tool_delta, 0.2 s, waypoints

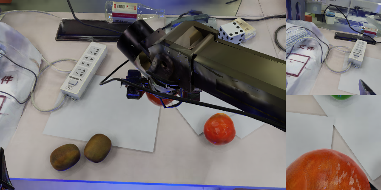R 42 468 295, 3 92 39, 100 -1 -5, 74. L -308 440 138, -5 12 99, 99 -10 6, 84. Camera 602, 0 85 52, 100 0 0

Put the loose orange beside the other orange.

R484527468490500520482 L500500500
